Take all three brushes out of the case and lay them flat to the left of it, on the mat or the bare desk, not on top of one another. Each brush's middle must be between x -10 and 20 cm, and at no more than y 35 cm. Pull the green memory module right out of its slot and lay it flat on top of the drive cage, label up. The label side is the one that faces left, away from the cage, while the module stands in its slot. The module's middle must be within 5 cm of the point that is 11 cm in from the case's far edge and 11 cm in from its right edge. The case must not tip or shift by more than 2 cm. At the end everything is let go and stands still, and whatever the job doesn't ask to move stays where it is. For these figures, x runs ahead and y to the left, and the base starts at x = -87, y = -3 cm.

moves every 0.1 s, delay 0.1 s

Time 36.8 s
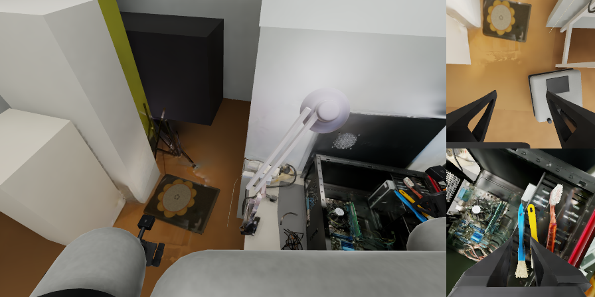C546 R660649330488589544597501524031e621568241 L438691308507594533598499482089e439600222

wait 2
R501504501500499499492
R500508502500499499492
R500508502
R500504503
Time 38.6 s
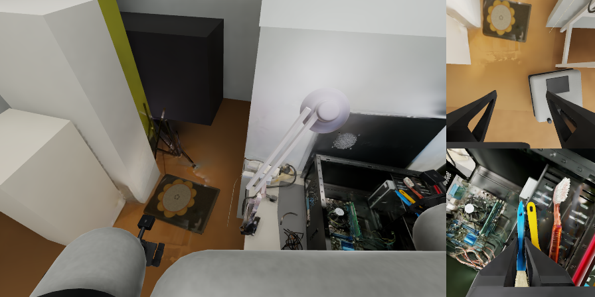C546 R661655331489589545597499525013e620570244 L438691308507594533598499482089e439600222

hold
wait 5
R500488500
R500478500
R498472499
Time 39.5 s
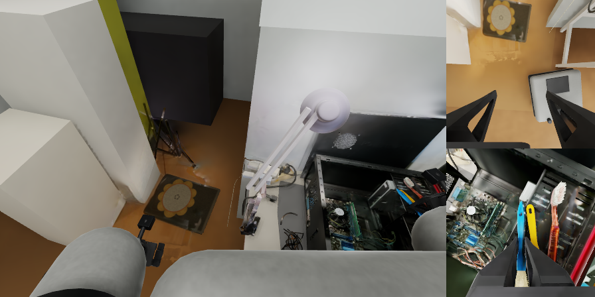C546 R661652331489588547597499524013e621569243 L438691308507594533598499482089e439600222

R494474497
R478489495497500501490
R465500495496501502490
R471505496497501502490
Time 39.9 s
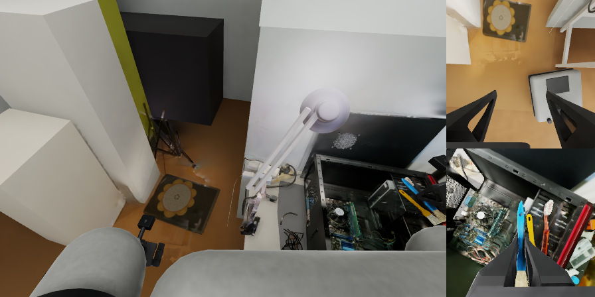C546 R657641333489588546597499525013e621567239 L438691308507594533598499482089e439600222

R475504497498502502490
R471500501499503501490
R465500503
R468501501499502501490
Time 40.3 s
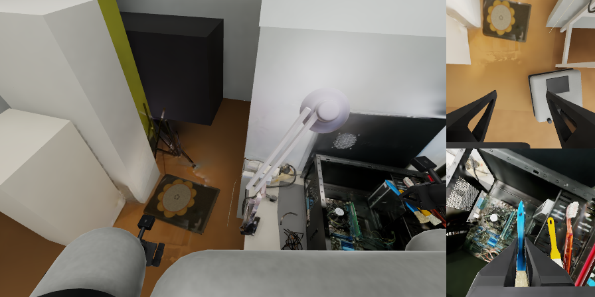C546 R644643333488589545597502523013e620571236 L438691308507594533598499482089e439600222

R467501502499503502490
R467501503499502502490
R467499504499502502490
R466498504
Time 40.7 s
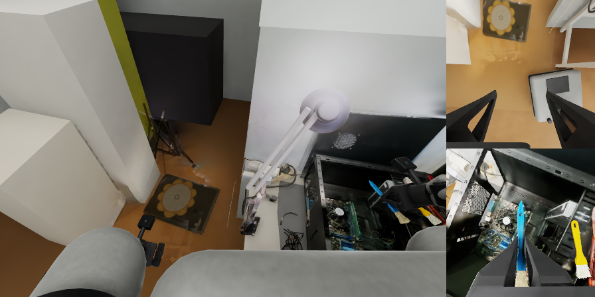C546 R631644333487589544598505519013e618575234 L438691308507594533598499482089e439600222

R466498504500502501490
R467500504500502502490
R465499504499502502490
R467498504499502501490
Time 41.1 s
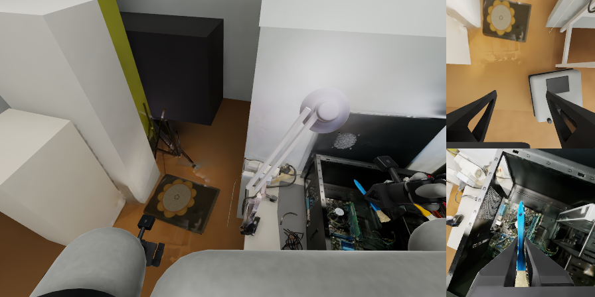C546 R618645335487589544598507516013e615580235 L438691308507594533598499482089e439600222

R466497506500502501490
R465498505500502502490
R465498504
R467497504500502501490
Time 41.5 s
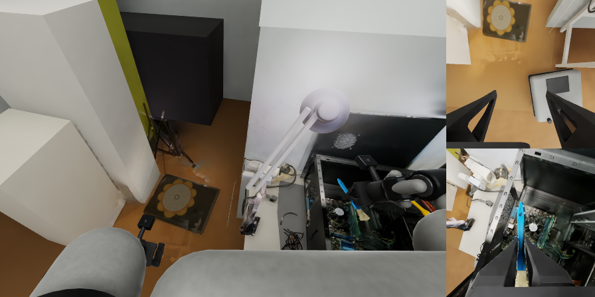C546 R604645336486589543599509514013e610587237 L438691308507594533598499482089e439600222

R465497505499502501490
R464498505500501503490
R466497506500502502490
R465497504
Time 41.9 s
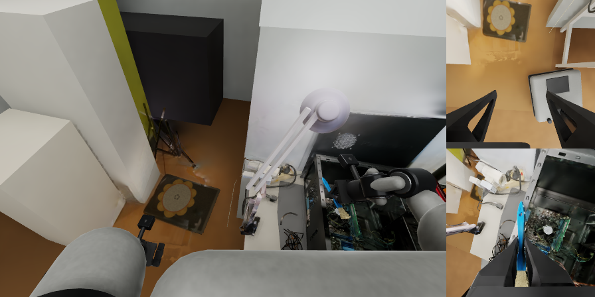C546 R590646338486589543599511510013e601596240 L438691308507594533598499482089e439600222

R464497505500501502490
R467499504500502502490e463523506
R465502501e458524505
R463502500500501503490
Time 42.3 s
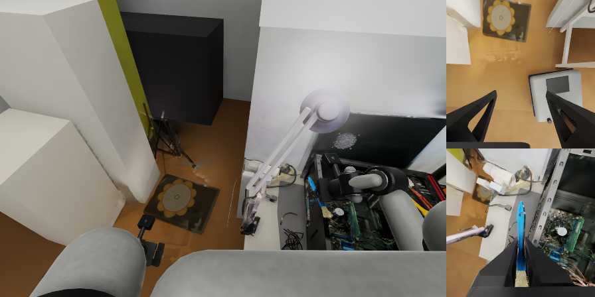C546 R578646339486589543599512508013e591603242 L438691308507594533598499482089e439600222

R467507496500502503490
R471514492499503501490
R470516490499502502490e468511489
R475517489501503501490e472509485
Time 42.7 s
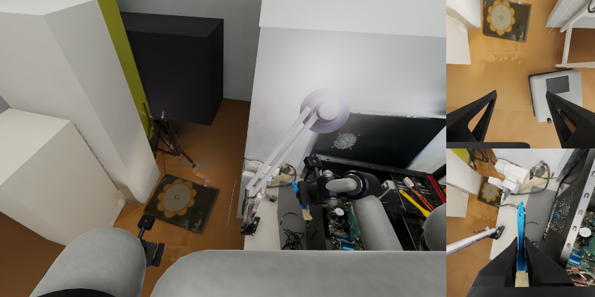C546 R565650338485589543599515505013e579609242 L438691308507594533598499482089e439600222

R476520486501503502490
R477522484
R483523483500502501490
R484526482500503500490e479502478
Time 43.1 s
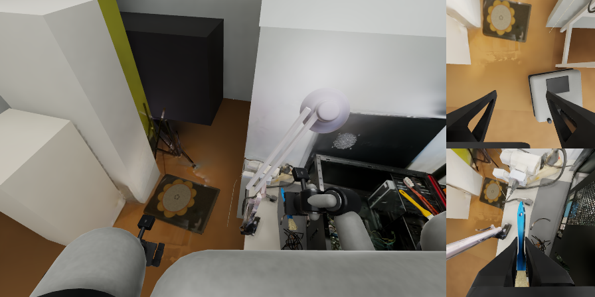C546 R556657334483588545598517503013e571611235 L438691308507594533598499482089e439600222

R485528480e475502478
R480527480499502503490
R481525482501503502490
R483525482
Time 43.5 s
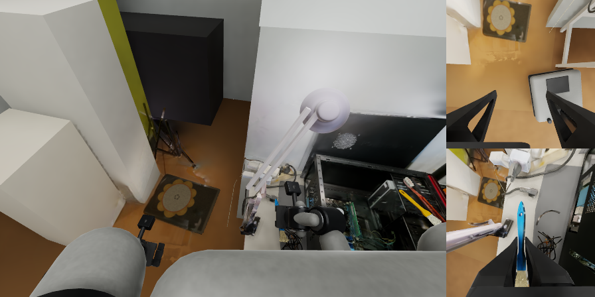C546 R550668328486587547599517499013e564612228 L438691308507594533598499482089e439600222

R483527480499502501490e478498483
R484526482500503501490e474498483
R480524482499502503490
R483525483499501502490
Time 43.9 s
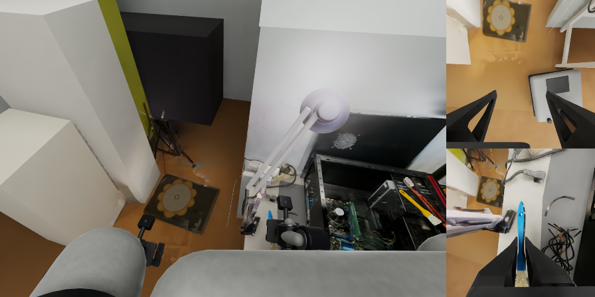C546 R544678321487587548598518495013e557611221 L438691308507594533598499482089e439600222

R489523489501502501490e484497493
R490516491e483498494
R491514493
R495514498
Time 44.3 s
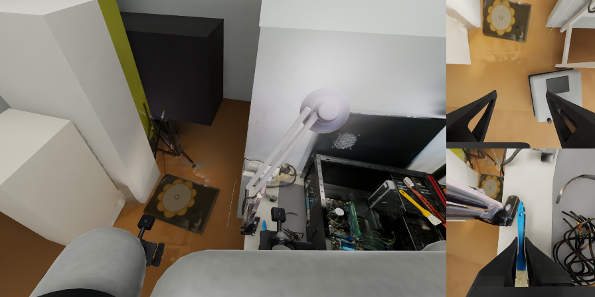C546 R540687317487587548598519494013e552611219 L438691308507594533598499482089e439600222

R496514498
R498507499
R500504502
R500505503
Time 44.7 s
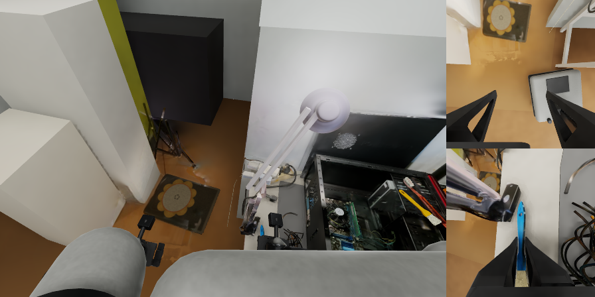C546 R538692315486587547598520493013e551611219 L438691308507594533598499482089e439600222

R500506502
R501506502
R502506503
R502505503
